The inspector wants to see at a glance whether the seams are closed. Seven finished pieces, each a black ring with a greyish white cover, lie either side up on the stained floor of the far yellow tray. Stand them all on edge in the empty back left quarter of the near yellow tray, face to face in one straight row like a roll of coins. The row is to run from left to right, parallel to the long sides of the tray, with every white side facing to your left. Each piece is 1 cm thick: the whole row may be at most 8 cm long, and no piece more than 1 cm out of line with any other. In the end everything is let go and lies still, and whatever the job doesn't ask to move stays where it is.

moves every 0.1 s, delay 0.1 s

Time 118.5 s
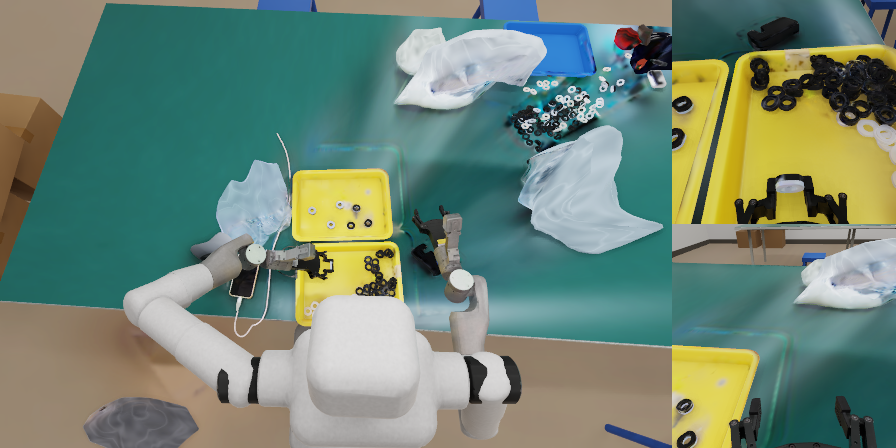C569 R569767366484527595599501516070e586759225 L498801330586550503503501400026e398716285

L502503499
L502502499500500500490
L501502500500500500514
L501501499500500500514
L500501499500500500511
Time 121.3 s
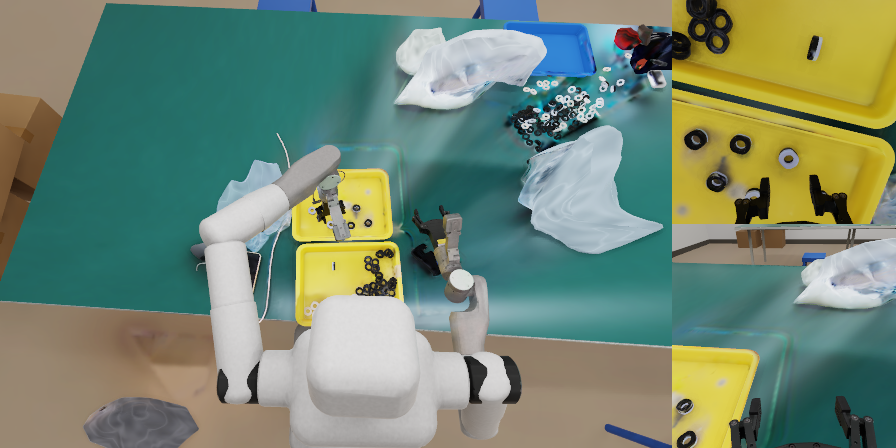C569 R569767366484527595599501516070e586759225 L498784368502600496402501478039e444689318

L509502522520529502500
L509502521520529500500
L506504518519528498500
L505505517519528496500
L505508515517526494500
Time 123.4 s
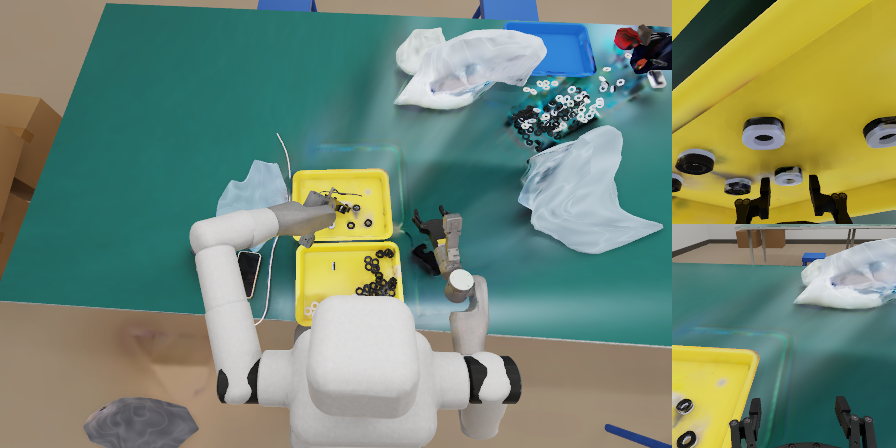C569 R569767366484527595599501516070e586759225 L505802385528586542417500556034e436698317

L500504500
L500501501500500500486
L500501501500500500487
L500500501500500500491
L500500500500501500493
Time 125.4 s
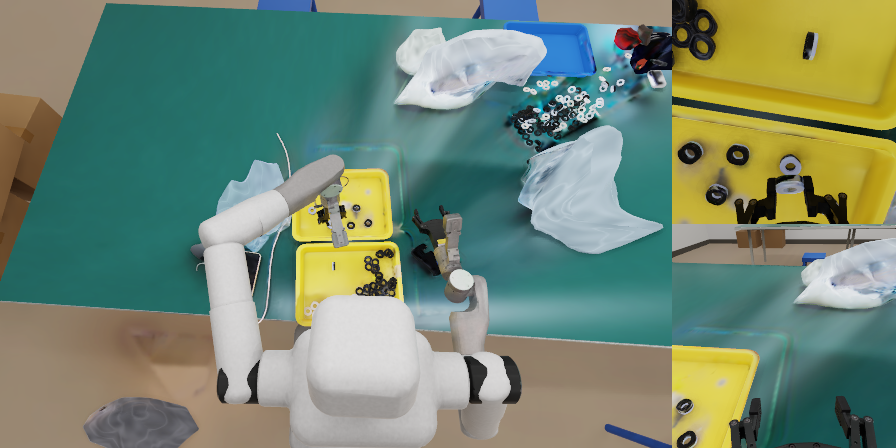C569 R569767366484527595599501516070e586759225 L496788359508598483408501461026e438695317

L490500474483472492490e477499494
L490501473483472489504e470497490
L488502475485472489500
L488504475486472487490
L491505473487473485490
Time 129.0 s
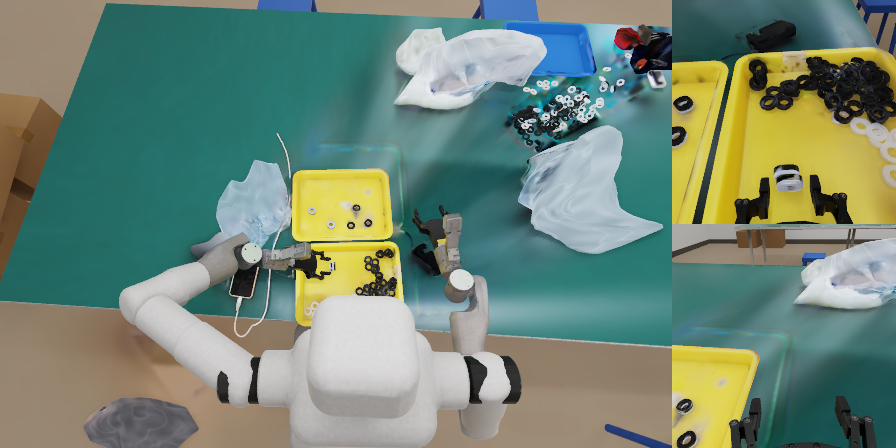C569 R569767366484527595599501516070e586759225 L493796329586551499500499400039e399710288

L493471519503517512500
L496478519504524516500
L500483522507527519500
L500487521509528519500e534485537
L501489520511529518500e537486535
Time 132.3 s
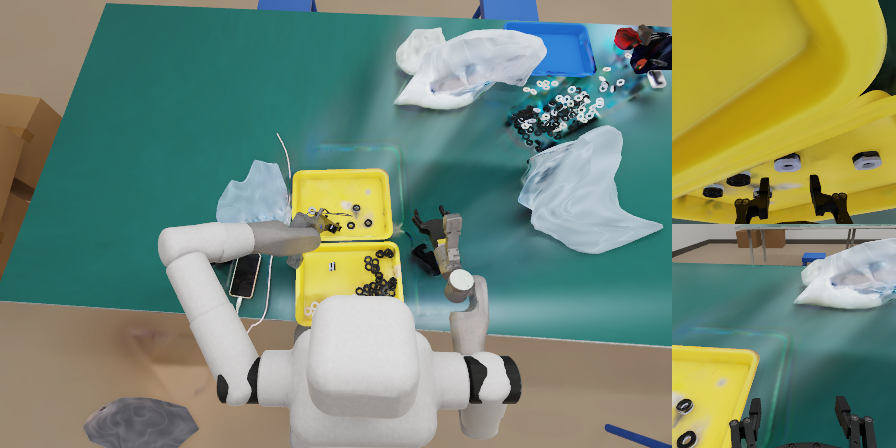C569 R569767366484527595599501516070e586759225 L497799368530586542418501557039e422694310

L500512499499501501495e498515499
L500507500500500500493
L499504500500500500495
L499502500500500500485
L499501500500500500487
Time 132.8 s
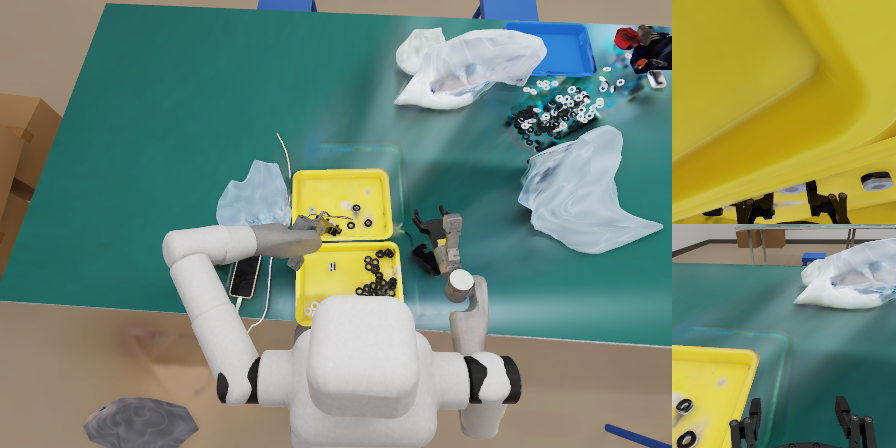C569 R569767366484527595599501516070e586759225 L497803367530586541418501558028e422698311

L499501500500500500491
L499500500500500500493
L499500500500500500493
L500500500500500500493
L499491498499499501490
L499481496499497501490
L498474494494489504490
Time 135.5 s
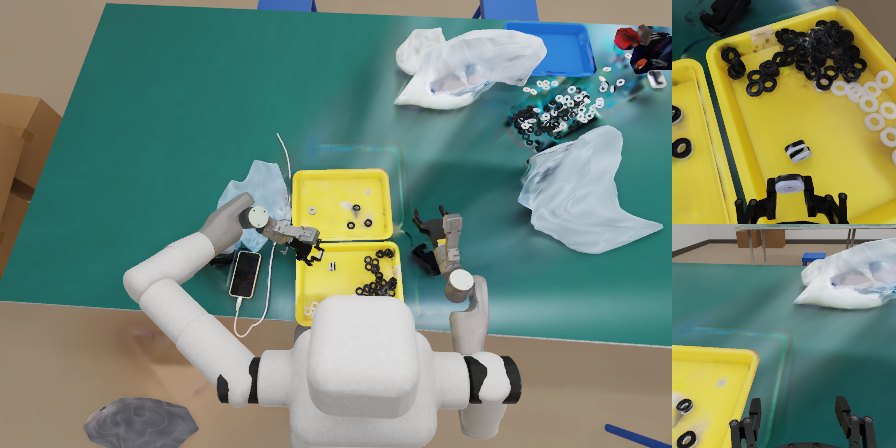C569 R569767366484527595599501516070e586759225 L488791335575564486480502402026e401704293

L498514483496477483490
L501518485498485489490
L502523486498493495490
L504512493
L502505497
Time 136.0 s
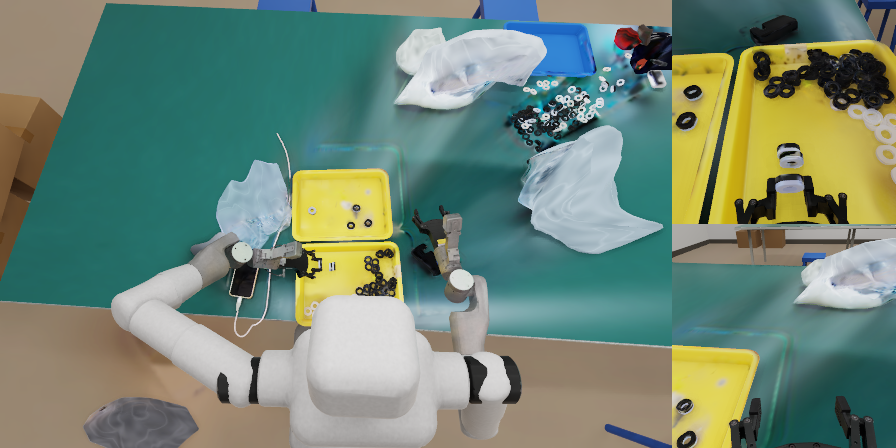C569 R569767366484527595599501516070e586759225 L488799329586550503503500400026e395711283

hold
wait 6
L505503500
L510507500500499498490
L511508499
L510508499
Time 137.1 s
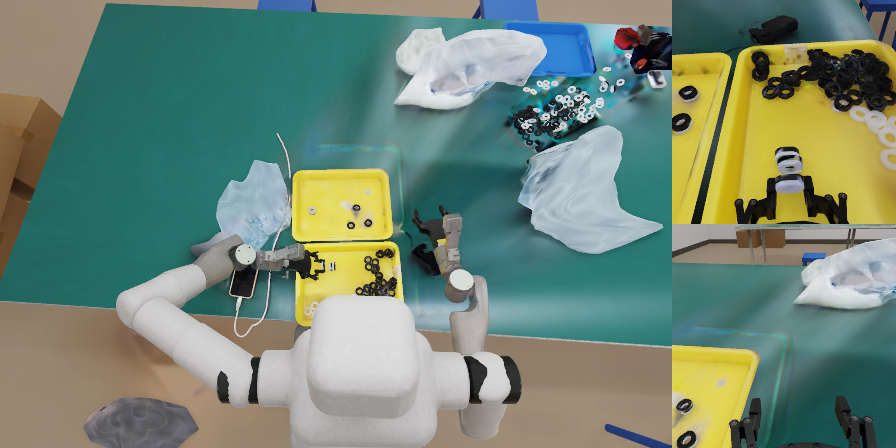C569 R569767366484527595599501516070e586759225 L491801329587549503504500400026e397712285

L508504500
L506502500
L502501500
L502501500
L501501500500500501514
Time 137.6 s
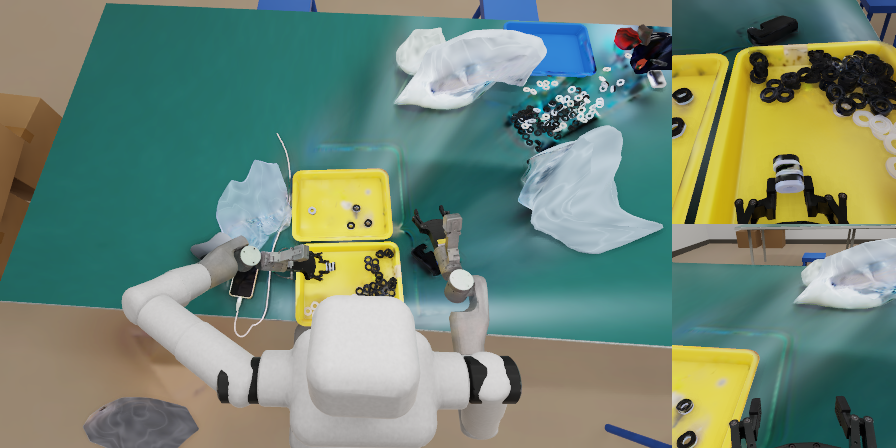C569 R569767366484527595599501516070e586759225 L494802329587549503504500400027e398714286

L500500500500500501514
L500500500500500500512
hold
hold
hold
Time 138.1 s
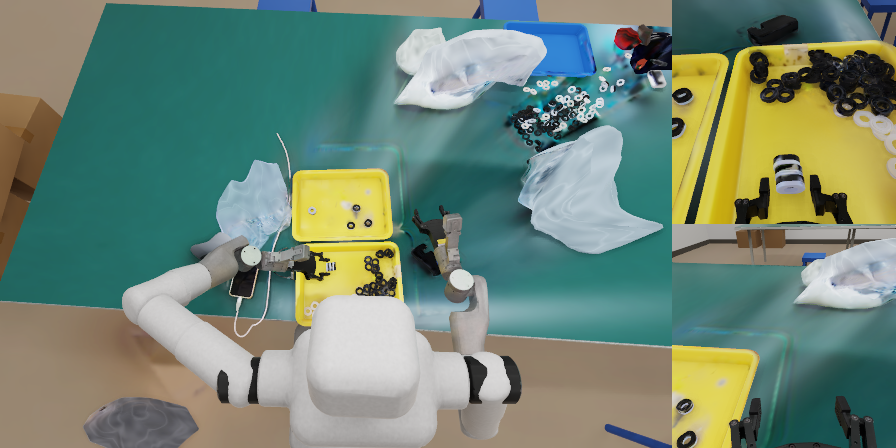C569 R569767366484527595599501516070e586759225 L494801329587549503503500400040e397712285

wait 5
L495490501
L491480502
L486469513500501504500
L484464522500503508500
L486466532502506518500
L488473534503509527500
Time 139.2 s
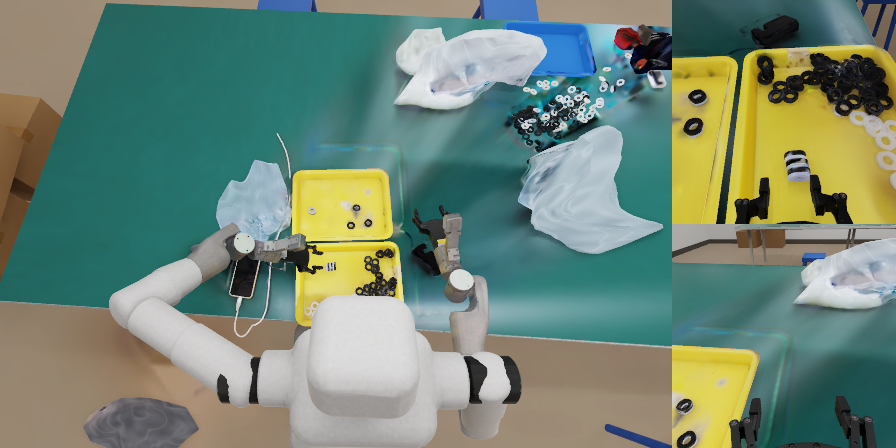C569 R569767366484527595599501516070e586759225 L486791335579562498500497400040e397705287

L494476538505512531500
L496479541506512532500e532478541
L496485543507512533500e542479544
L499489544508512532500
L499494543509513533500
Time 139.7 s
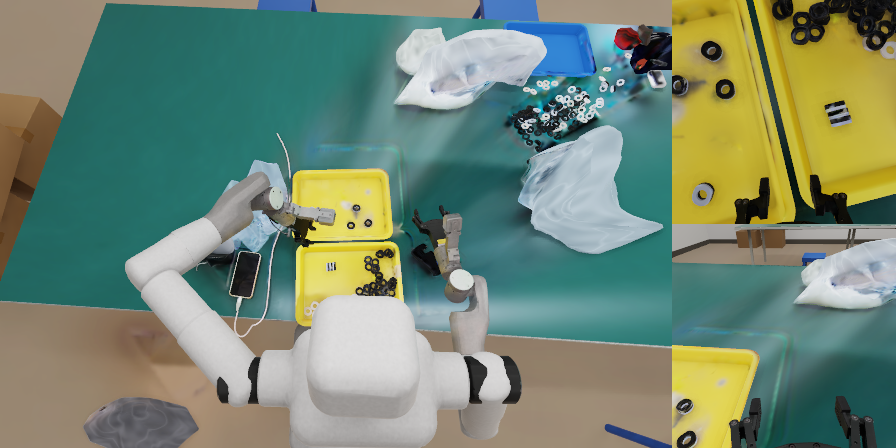C569 R569767366484527595599501516070e586759225 L481784355530595494480500402040e413694303

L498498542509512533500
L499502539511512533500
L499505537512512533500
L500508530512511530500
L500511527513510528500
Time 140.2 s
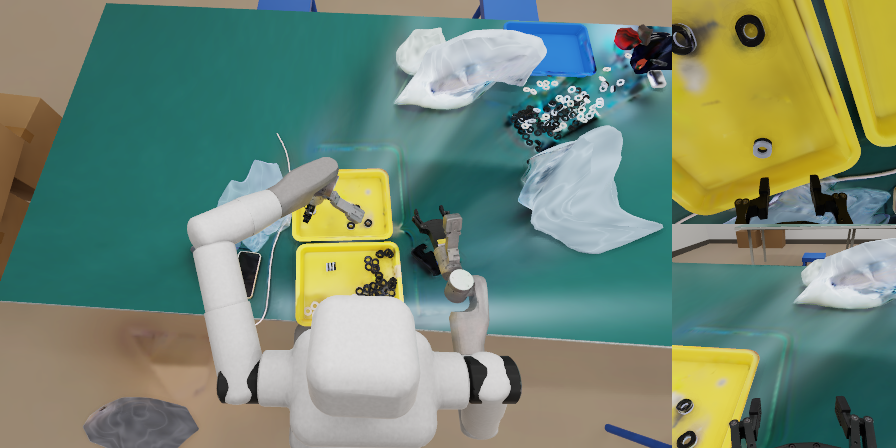C569 R569767366484527595599501516070e586759225 L480786374474596513461502408040e443688317

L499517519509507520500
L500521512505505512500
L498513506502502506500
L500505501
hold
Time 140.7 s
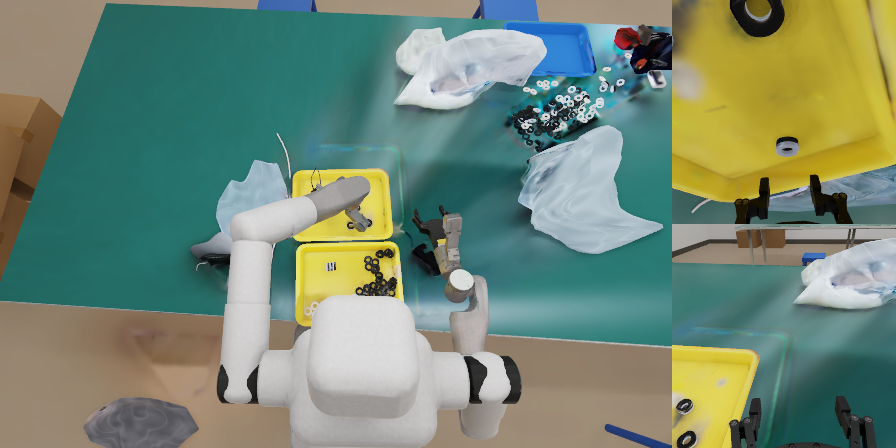C569 R569767366484527595599501516070e586759225 L480792380457587524454501411040e459693320

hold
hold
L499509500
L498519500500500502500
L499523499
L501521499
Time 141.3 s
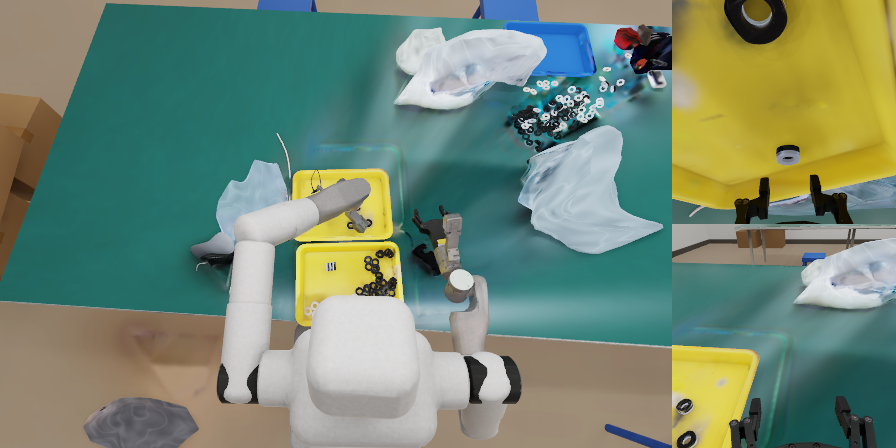C569 R569767366484527595599501516070e586759225 L479797380455586524454500411040e461696320

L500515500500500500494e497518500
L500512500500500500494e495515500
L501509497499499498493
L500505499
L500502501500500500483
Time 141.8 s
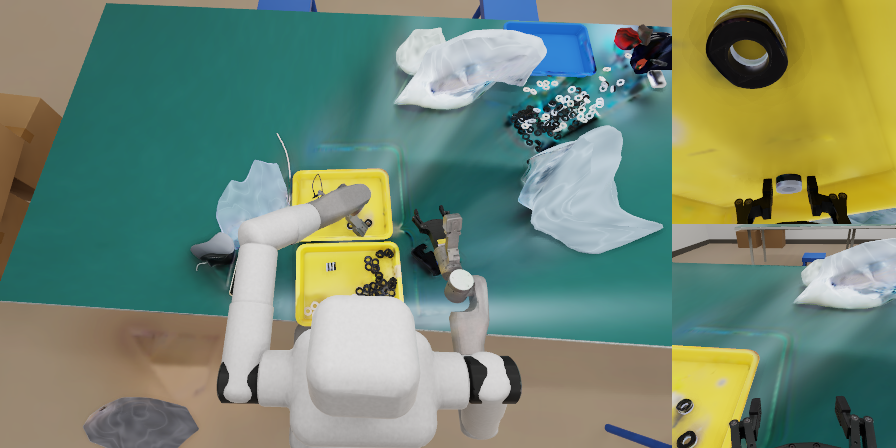C569 R569767366484527595599501516070e586759225 L479802380455586524454500411032e461702319

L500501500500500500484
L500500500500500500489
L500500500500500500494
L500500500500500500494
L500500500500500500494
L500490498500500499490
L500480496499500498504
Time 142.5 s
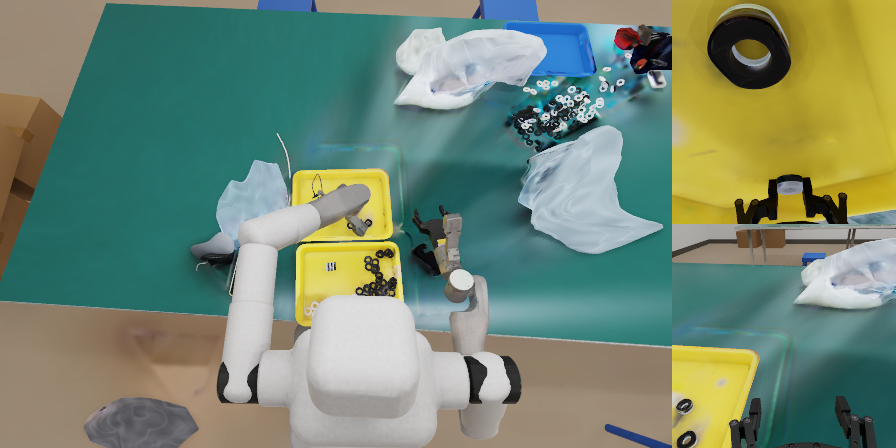C569 R569767366484527595599501516070e586759225 L479802379455586524453500412023e458700319

L500473488495496490500
L501473481492493482500
L500476476490491475500
L501480472488490470500
L500485467489489469490
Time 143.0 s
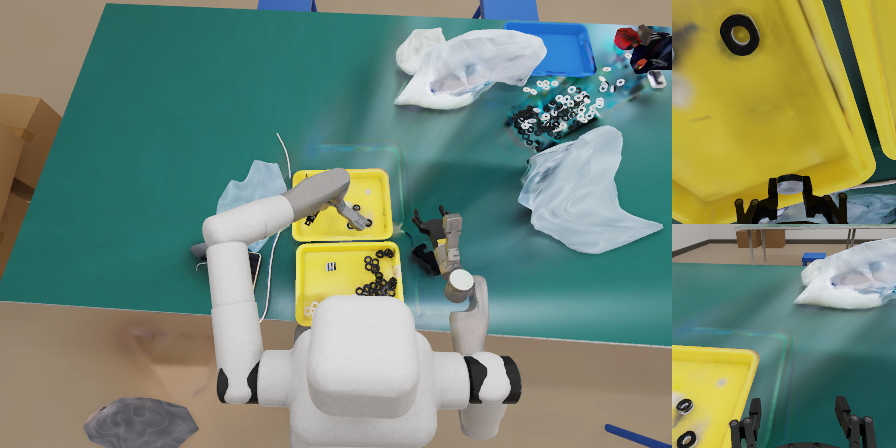C569 R569767366484527595599501516070e586759225 L480790367490599503466500406023e435694314

L500489465490489469490e433501472
L502495460491489468504e435509465
L500497460492489468500
L500501458493489468500
L501504459494489468490
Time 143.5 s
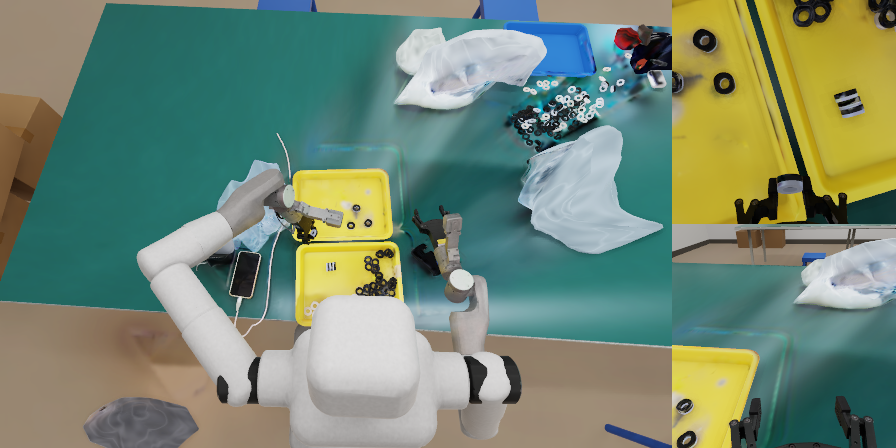C569 R569767366484527595599501516070e586759225 L482788350541591493482501402023e408698300

L501508461495489468490
L501511463496488468504
L502517466496489471500
L502521468497491474500
L504524478498494485500e498522487
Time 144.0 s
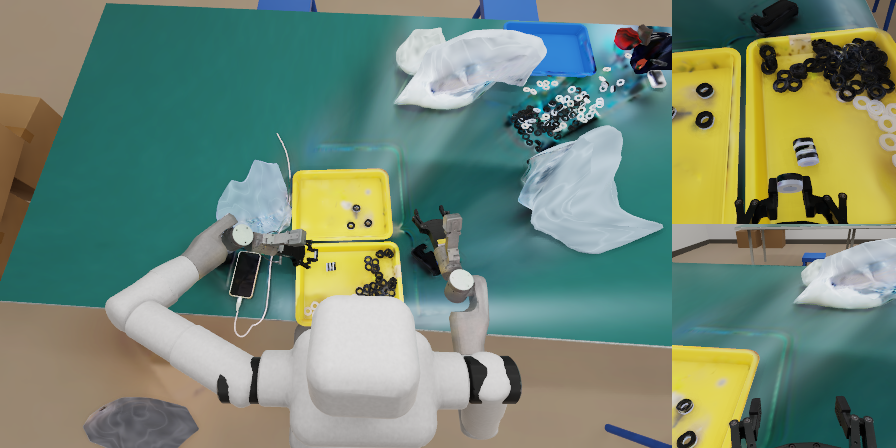C569 R569767366484527595599501516070e586759225 L486791333584554501500502400023e394708281

L503527485498497495500e502519495
L505513494
L502505497
hold
hold
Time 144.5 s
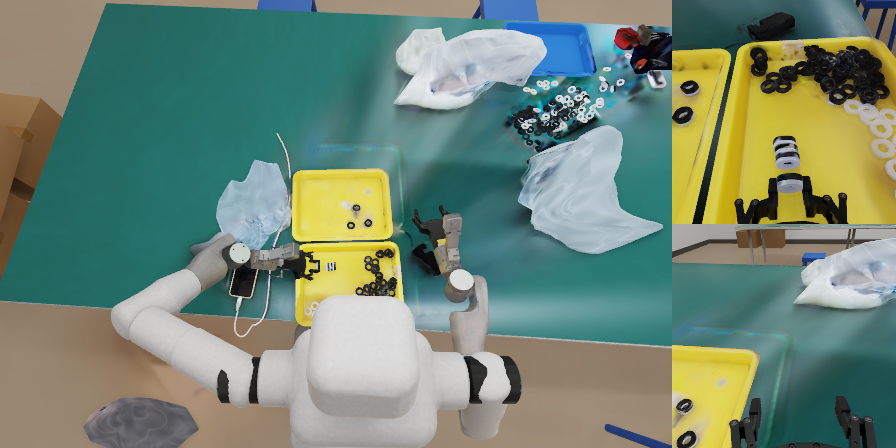C569 R569767366484527595599501516070e586759225 L486798329586551502503500400023e394714279

hold
L504504501500500499500
L509508501500500498500
L511508500
L510506499
L508503500500500499490
L506503499
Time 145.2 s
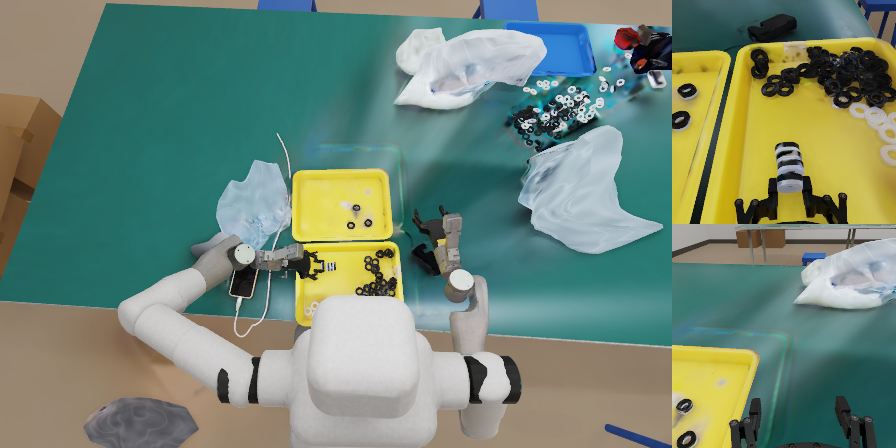C569 R569767366484527595599501516070e586759225 L490801330587549502503500400023e396716281

L503502500500500500504
L502501499
L501500500500500500517
L501500499499500500517
L501500499499500500513
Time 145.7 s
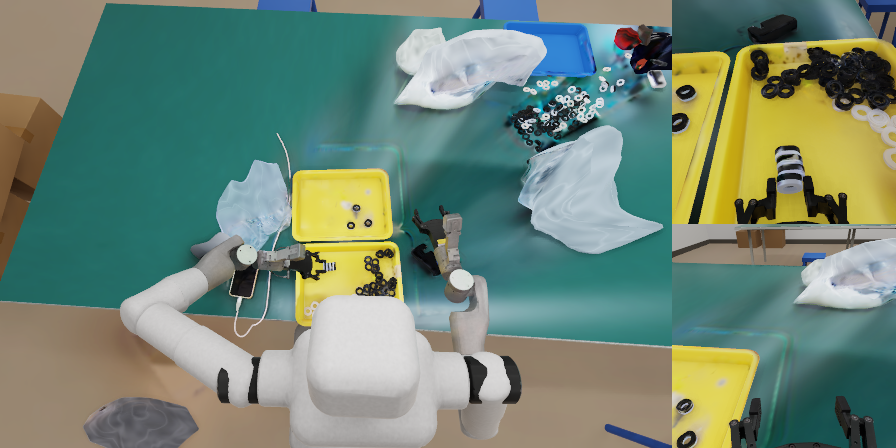C569 R569767366484527595599501516070e586759225 L491801330587549503503500400037e396717282

hold
hold
hold
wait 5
R496498501495493499470 L495492500
R491496502491486498470 L489483500
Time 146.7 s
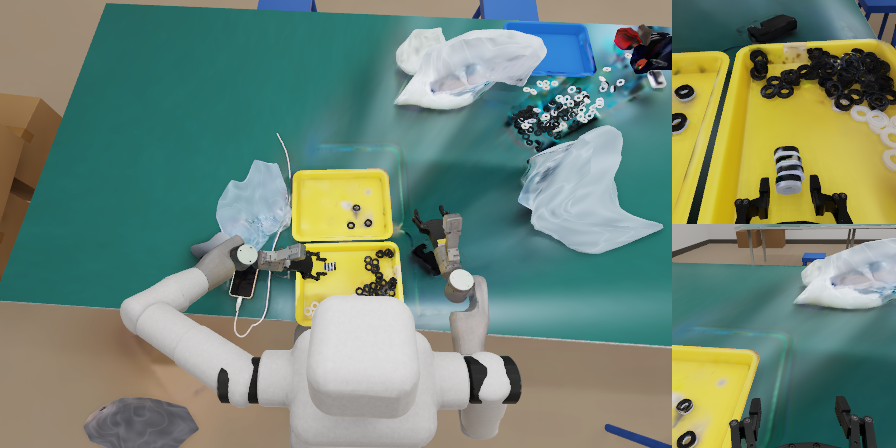C569 R568769365480531593598502520062e590758229 L491800329587549501502499400039e395716280

R491491506488479494479 L477474501
R488494507485474492495 L469468502
R490494509486472489500 L458466503
R489496510486471488500 L452466503
R489498511487472485500 L452470503502499501500
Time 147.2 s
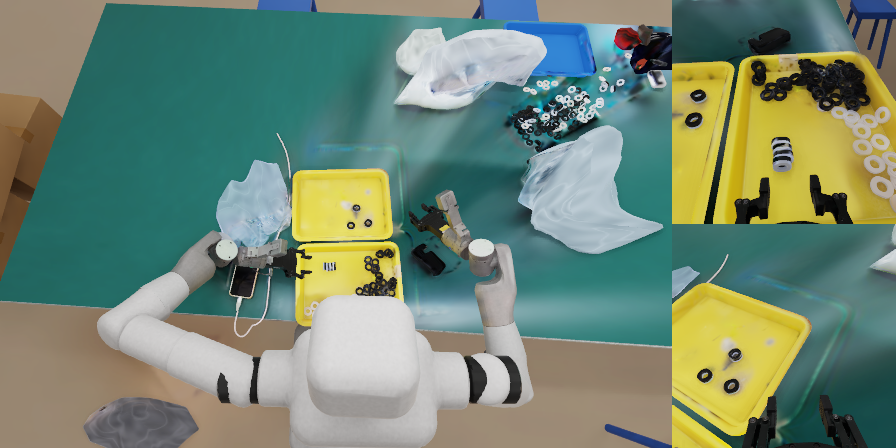C569 R559769365448557563579504562041e610750251 L475786328587549501502498400039e390708271

R489498512488472484500 L456474502
R487498513490472483500 L465481503
R488498515492472481500 L471487503501498501500
R484497516494471481500 L485493502
R482497517496471481500 L493497502
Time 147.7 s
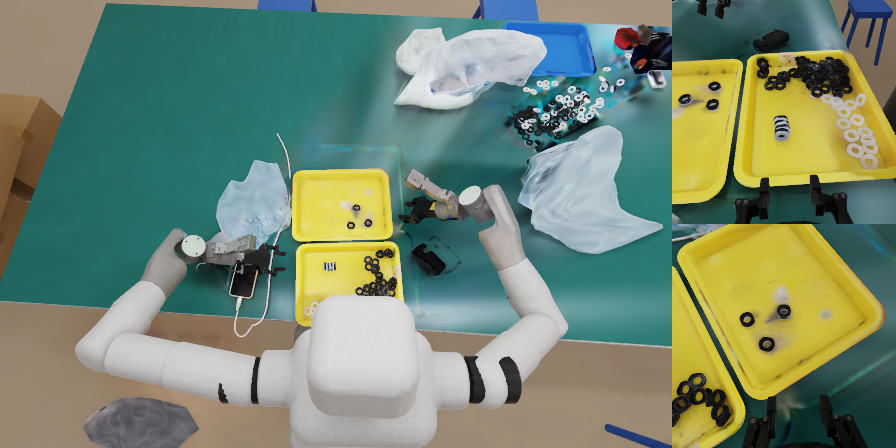C569 R551773367448583519538503593041e619729284 L460777328587550502503500400039e386703263

R477497516498471481500e471455561 L499499502
R475499514499471481500e463455556
R477500515501471480500
R476502514503471479500
R476503512505471479500
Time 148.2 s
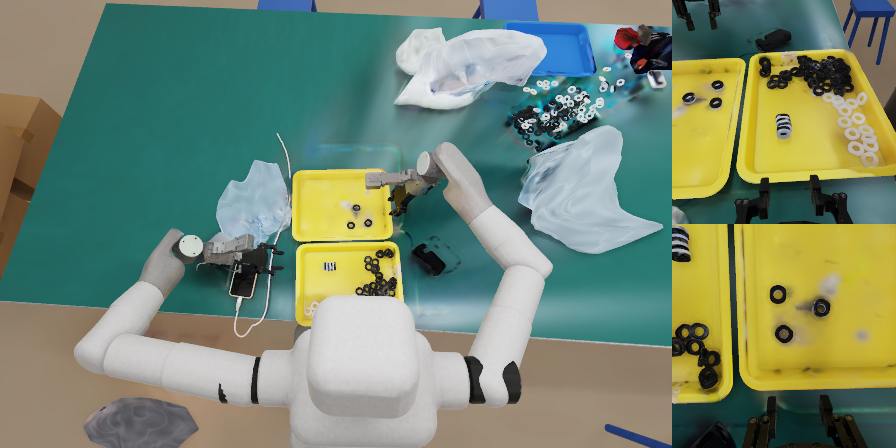C569 R540777372475597496487501599041e602710309 L460777328587550502503500400039e386703262

R477503513506470480500
R477505512508470481500
R477507511510471481500
R476509508511471483500
R477510507512470484500e467481505
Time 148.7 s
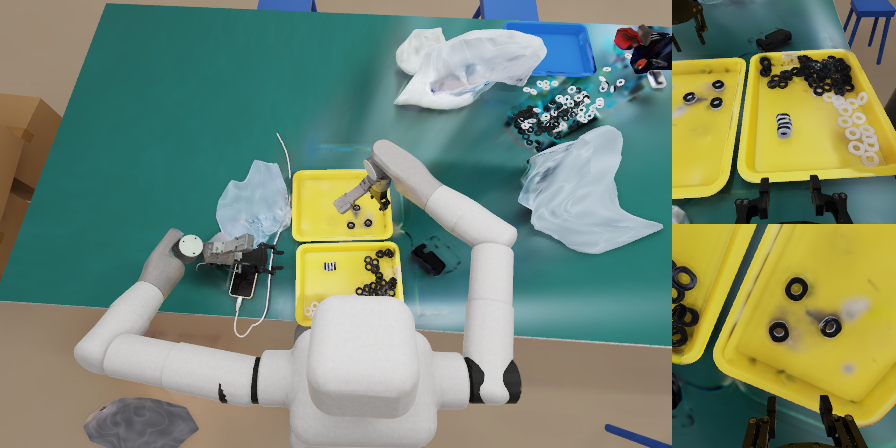C569 R531781378509599507440500580041e581698319 L460777328587550502503500400039e386703262

R479511506514470486500e475479503
R482508507516470486500
R482511506516472489500
R481515504515473491500
R486519502510481494500
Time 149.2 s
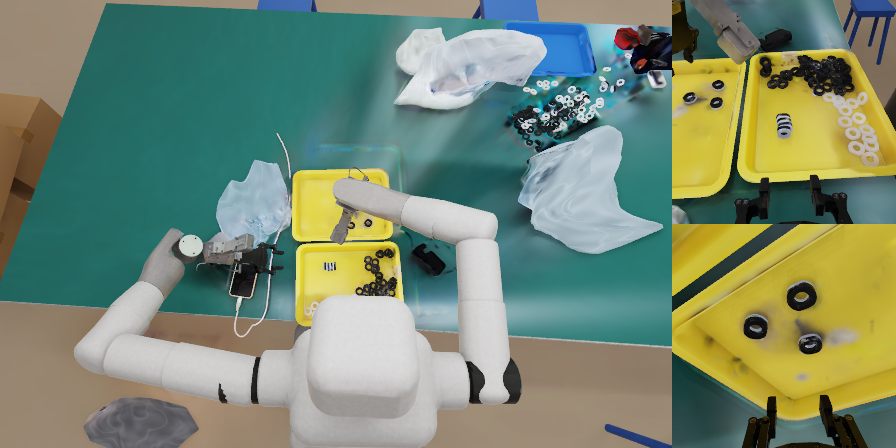C569 R521787382517589541408499540041e572693320 L460777328587550502503500400039e386703262

R489521500506489497500
R495514500503495499500
R499507498
hold
hold
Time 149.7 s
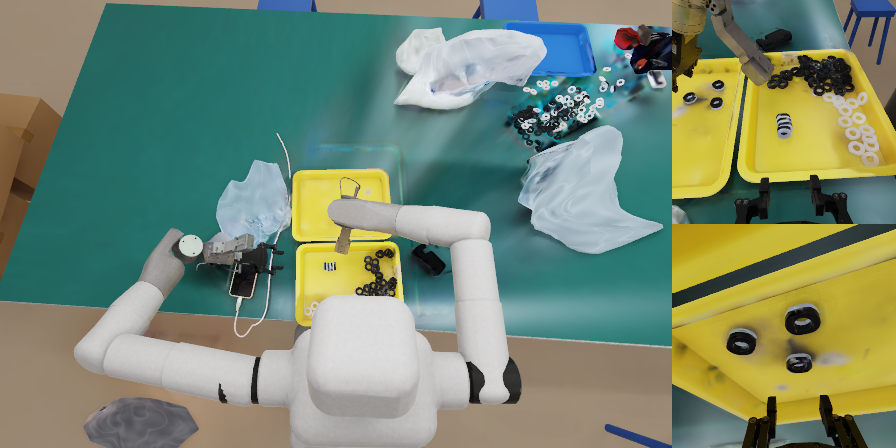C569 R518792383515587548405500531041e569696320 L460777328587550502503500400039e386703262

R498511500
R497521500500501499500
R498525498
R497522498
R499516499499500500494
R500512499499500500494e502515498
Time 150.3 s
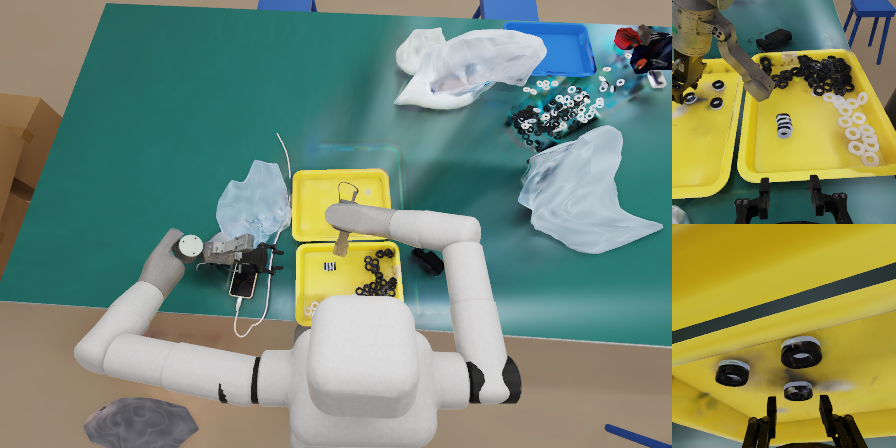C569 R518801383516587547405501532039e566701320 L460777328587550502503500400039e386703262

R500507499500500500492e504513498
R501507497499501501495
R501503499499500500485
R501501500500500500487
R500501500500500500492
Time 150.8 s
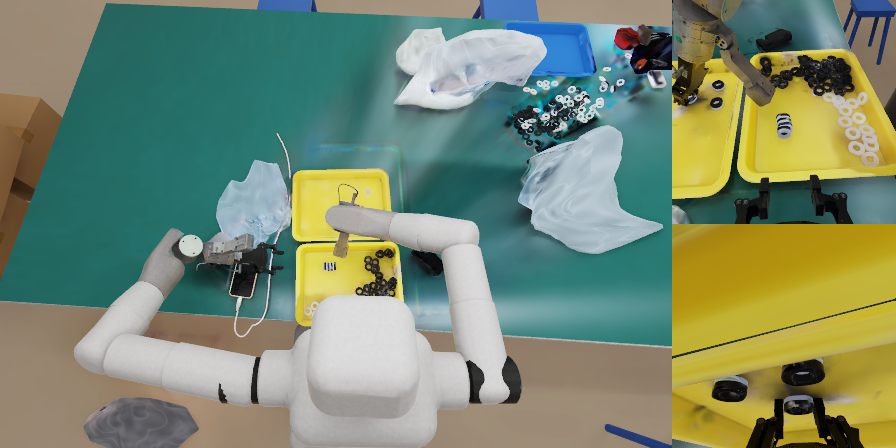C569 R518803383516587547405501531026e567704319 L460777328587550502503500400039e386703262

R500501500500500500494
R500501500500500500494
R500501499500500500494
R500491497499501501504
R500480495498502501500
R499472489491508504500
R498470484484514507500
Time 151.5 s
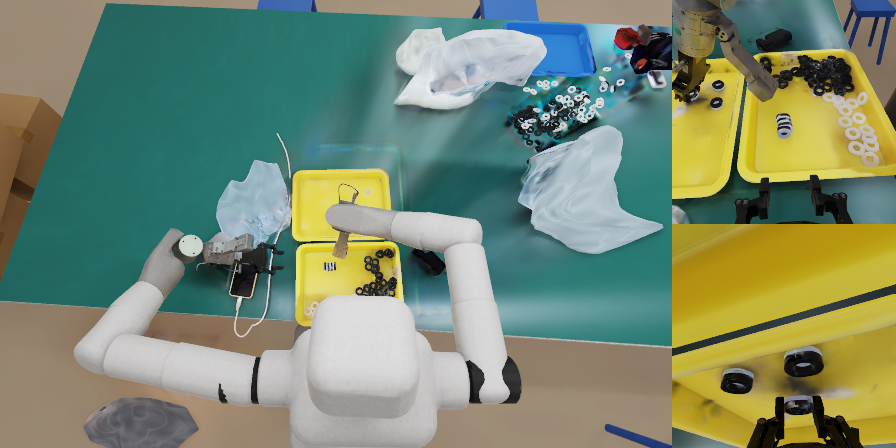C569 R518798378517590540407501536026e569703320 L460777328587550502503500400039e386703262

R497474481480519511500
R497479479479522513500
R498485475479522516500
R497489471479522518500
R499492469480523519500e533500497
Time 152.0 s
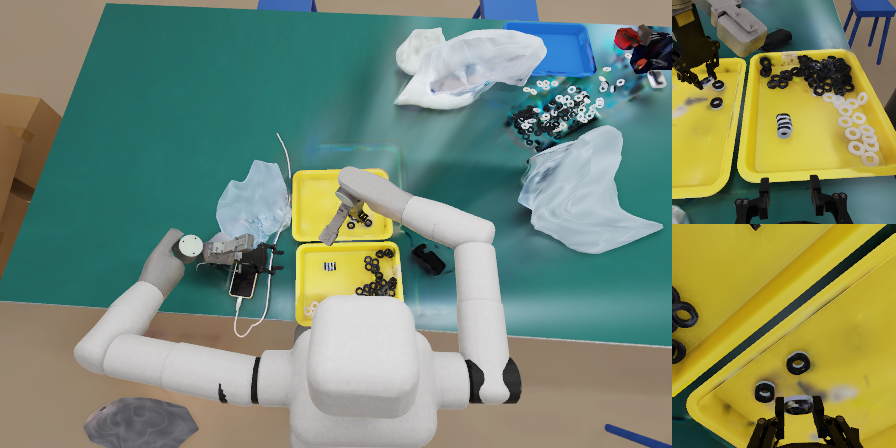C569 R514789363495600495428500569026e579702318 L460777328587550502503500400039e386703262

R498495467481523520500e539501494
R501497468484522520500
R500499467485522523500
R499503465486522525500
R499506465487522525500
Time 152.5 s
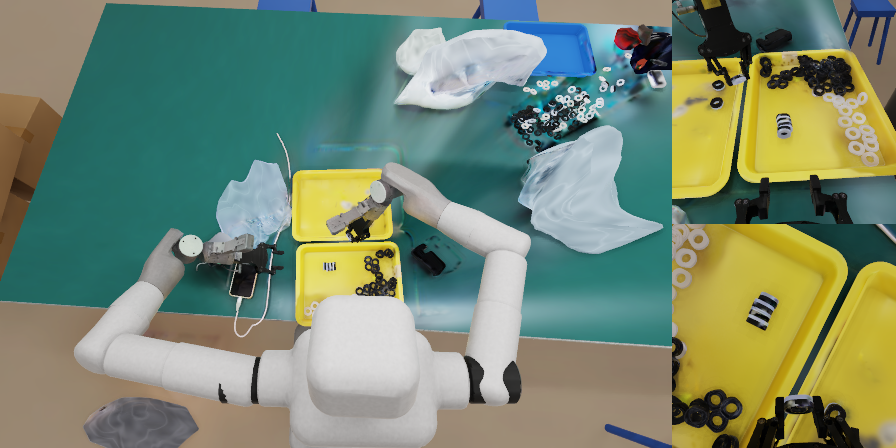C569 R511787348455587480457498590026e598709311 L460777328587550502503500400039e386703262

R499510466489522525500
R498512467491522526500
R498516468493520524500
R498519469494518522500
R496522476496511514500
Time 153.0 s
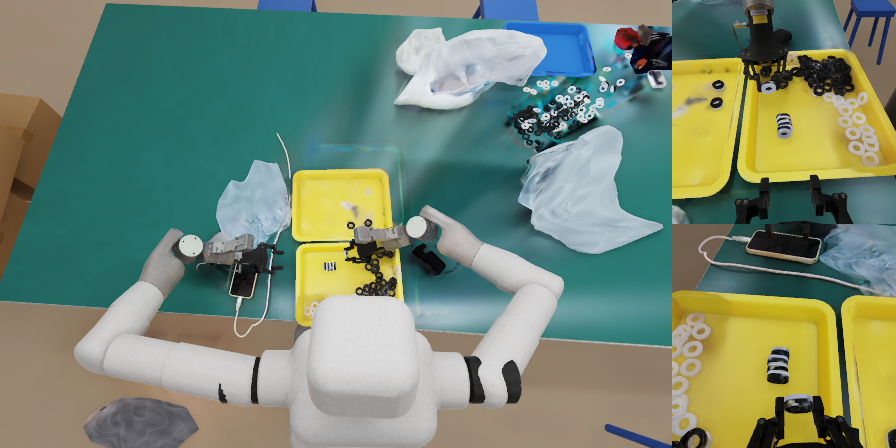C569 R507793333416553495494499600026e617724293 L460777328587550502503500400039e386703262

R495525482498505506500
R495515492
R498506495
hold
hold
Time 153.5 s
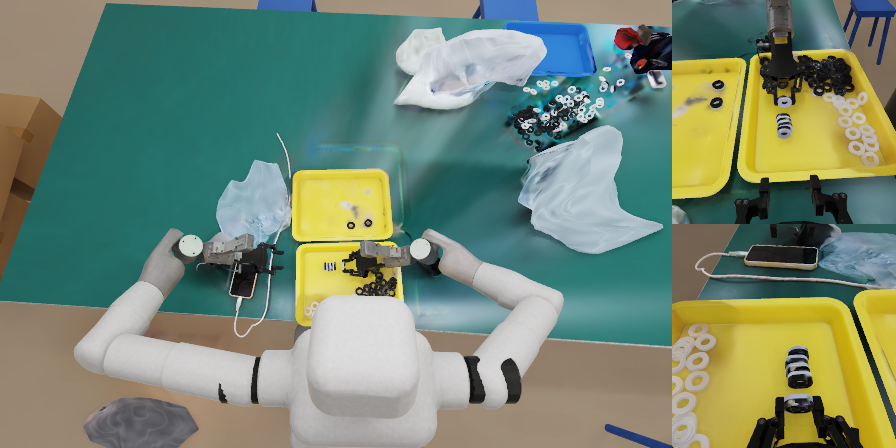C569 R506798329414550497497500600026e618729288 L460777328587550502503500400039e386703262

hold
R494506502500501500500
R489513503499502500500
R487512500
R488508498
R491504499
R494502499
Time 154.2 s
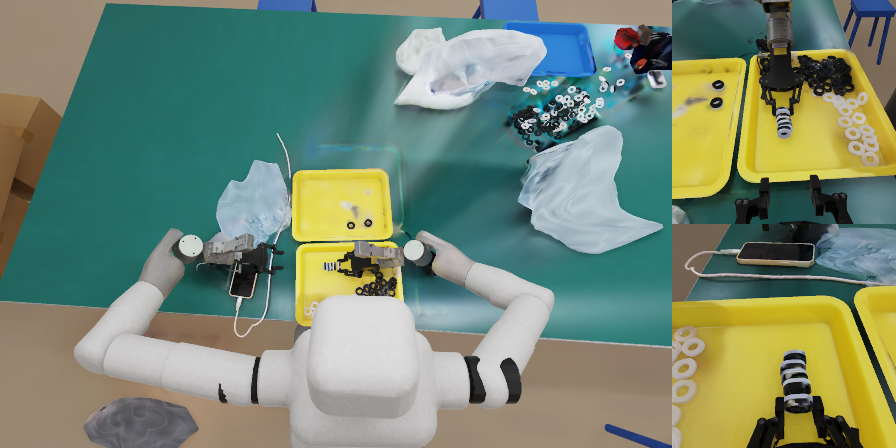C569 R501802330413550499499501600026e615731289 L460777328587550502503500400039e386703262

R497501499
R498501500
R498501500500500499514
R499501499500500499514
R500501499500500500511
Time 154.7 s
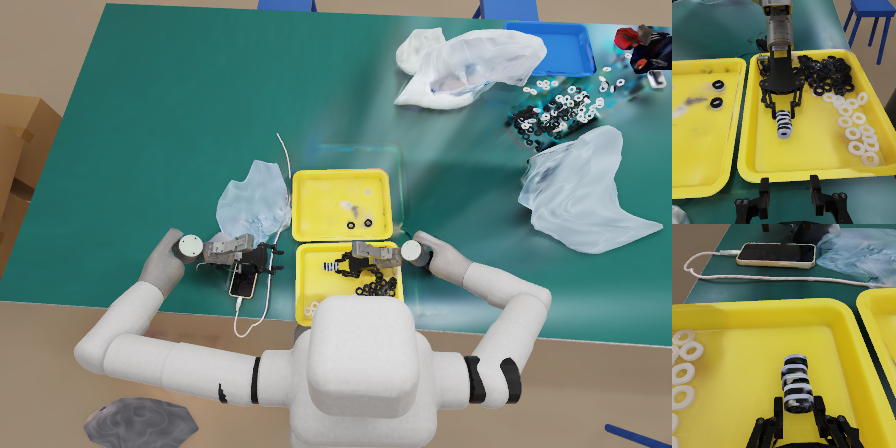C569 R500802330414550499499501600037e614732290 L460777328587550502503500400039e386703262

hold
hold
hold
hold
R505491501
R509481502
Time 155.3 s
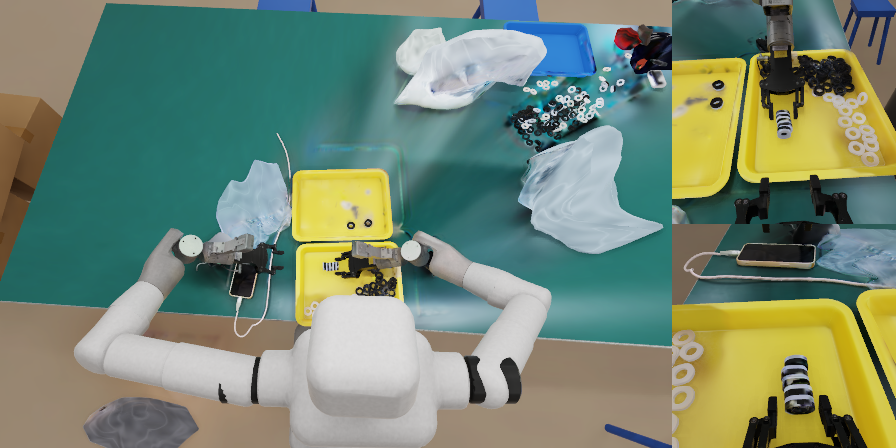C569 R501801330414551498499501600040e615729291 L460777328587550502503500400039e386703262

R513470509501496496500
R515464516501493493500
R512466523504487487500
R510474524505481481500
R505478525508477478500
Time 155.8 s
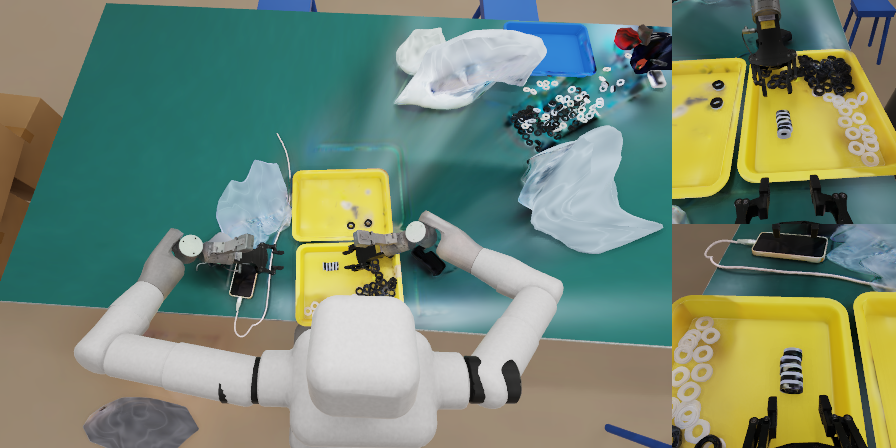C569 R509791334427567483480503598040e613720298 L460777328587550502503500400039e386703262

R502480526510476477500
R500484526512475477500
R499486526513475478500
R499489525515475479500
R499491525517475480500
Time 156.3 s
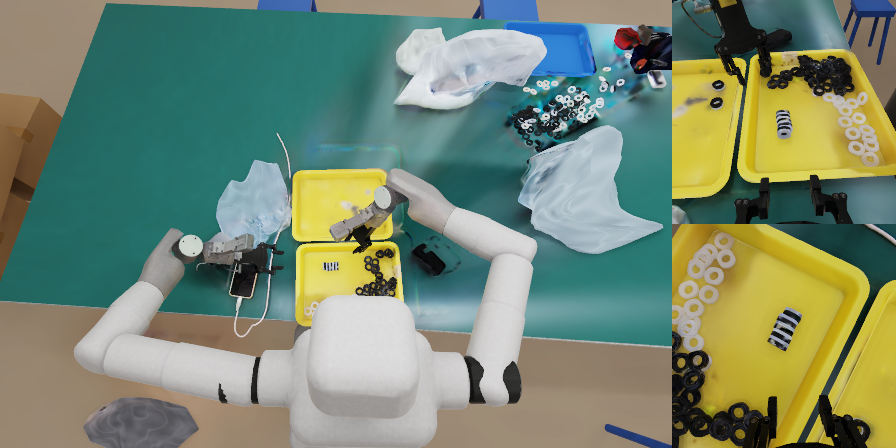C569 R512786346470593477442501581040e594705315 L460777328587550502503500400039e386703262

R498494524518475482500
R498495523519475483500e460465510
R498498521520475485500e466466507
R499498523523474485500
R499501519523474487500
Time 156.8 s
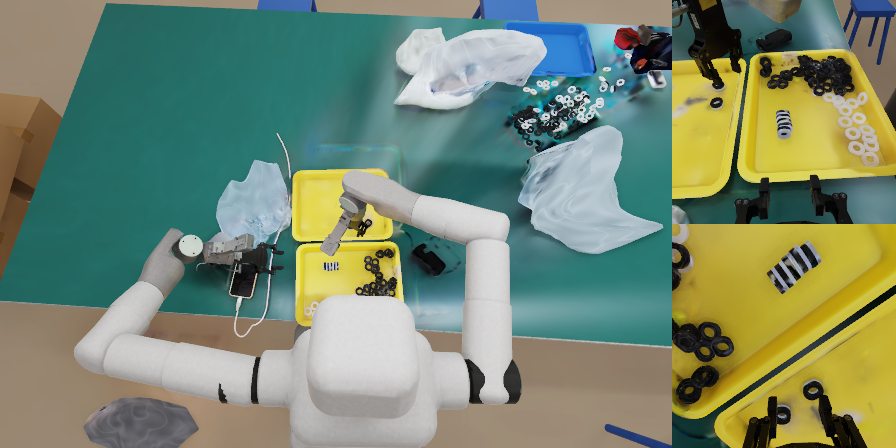C569 R513786358504600507413500549040e577691320 L460777328587550502503500400039e386703262

R497503515523474490500
R498506513522476493500
R498508511522477494500
R499514507515484496500
R499518503509490498500
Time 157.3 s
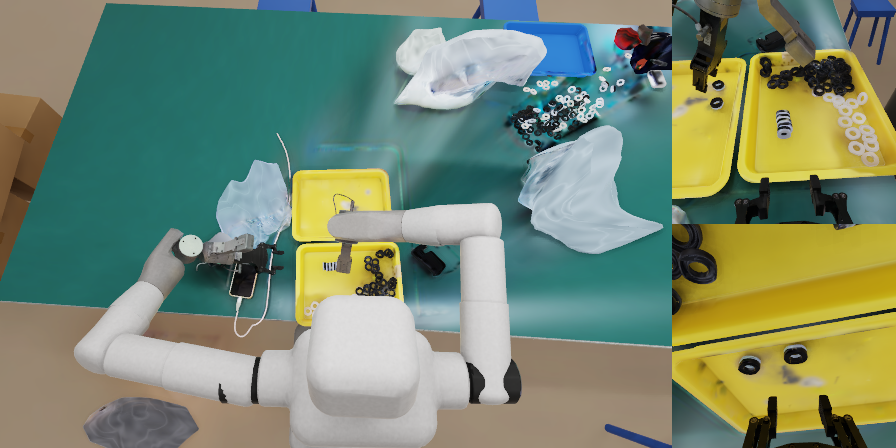C569 R512790367505588548401500511040e572687320 L460777328587550502503500400039e386703262

R499512502504496499500
R499506497e502507500
R498500498e503505500
R499500498
hold
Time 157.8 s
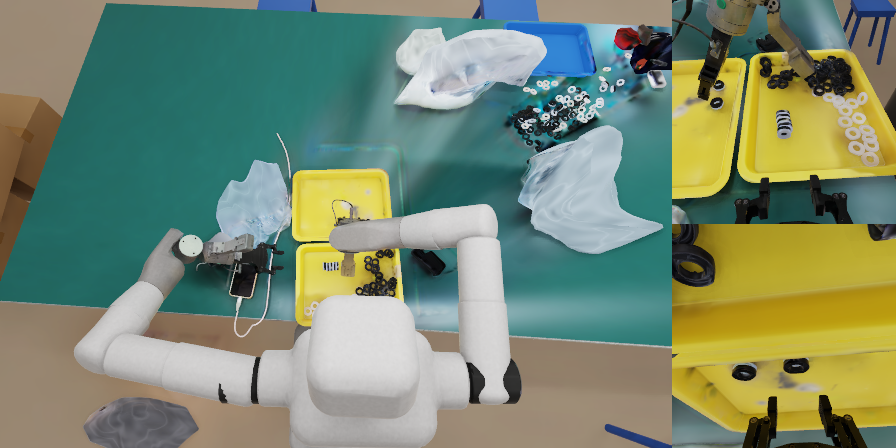C569 R512792367505586550400501508040e572689320 L460777328587550502503500400039e386703262

hold
hold
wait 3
R500510500
R500520501
R500524500
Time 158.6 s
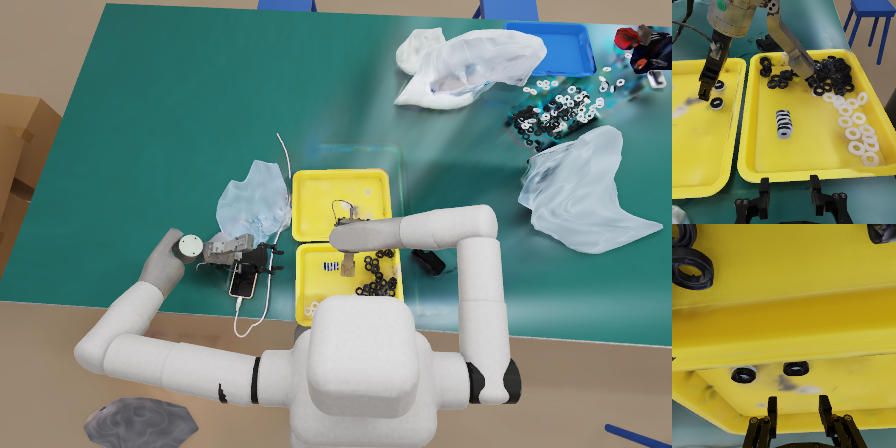C569 R512795367505587550400501508040e572691320 L460777328587550502503500400039e386703262

R500523499e501523500
R500517499500500500495e504522499
R501514497499501501495
R500508499500500500493
R500504501500500500495
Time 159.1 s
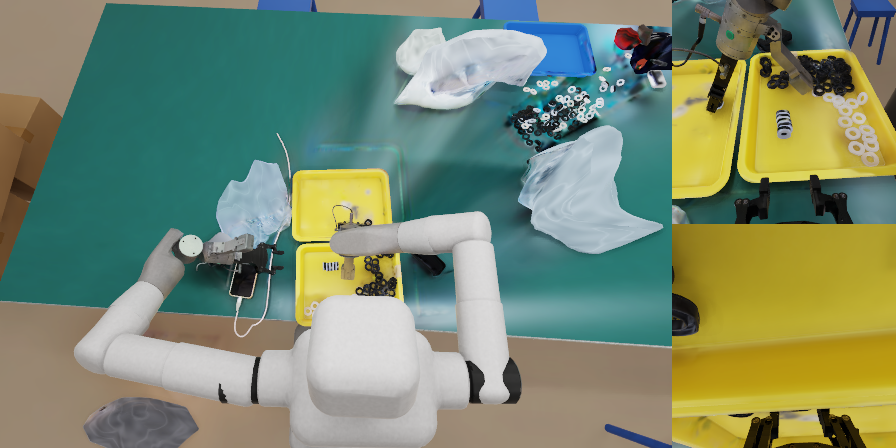C569 R513803367505587550400501508034e572698320 L460777328587550502503500400039e386703262

R499502501500500500485
R499501500500500500487e505509499
R499501500500500500492e505508499
R500502499499500501494
R501501500500500500494
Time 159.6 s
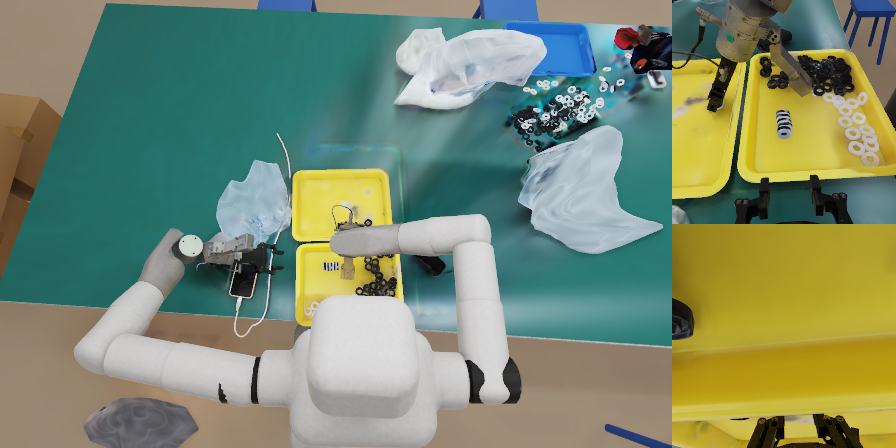C569 R512803367504587549400500508026e573701320 L460777328587550502503500400039e386703262

R501501500500500500494
R501501500500500500504
R500491498499501500500
R500481496
R499474494492508502500
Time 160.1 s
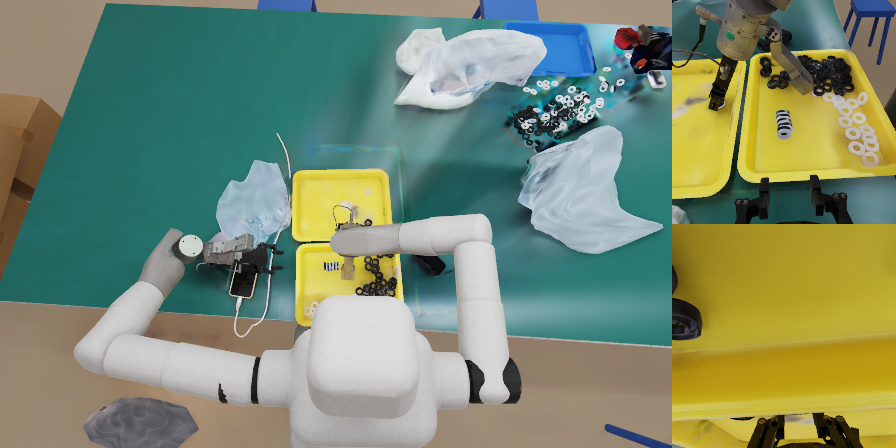C569 R513800365506589546401501511026e574699320 L460777328587550502503500400039e386703262

R500472491485515503500
R499475491481520506500
R499480489479522507500
R500486487479523509500
R499489485480524511500
